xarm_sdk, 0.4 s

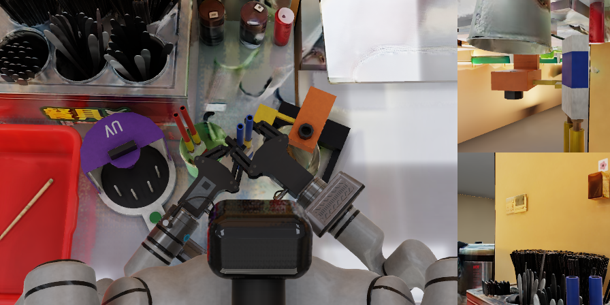R 290 14 292, 69 73 -2, 73 -69 0, 40. L 279 21 255, 78 -61 12, 62 79 0, 11. Camera -62 38 1220, 33 0 -95, -1 -100 0
right.set_servo_cartesian([290.1, 13.5, 292.4, 171.3, -88.6, 55.2])
right.set_gripper_position(515)
left.set_servo_cartesian([279.4, 21.4, 255.3, -1.9, 83.1, -40.1])
left.set_gripper_position(139)

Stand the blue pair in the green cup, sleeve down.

right.set_servo_cartesian([292.5, 10.7, 287.7, 174.0, -87.8, 51.9])
right.set_gripper_position(405)
left.set_servo_cartesian([279.3, 21.3, 255.2, -1.8, 83.1, -40.0])
left.set_gripper_position(0)
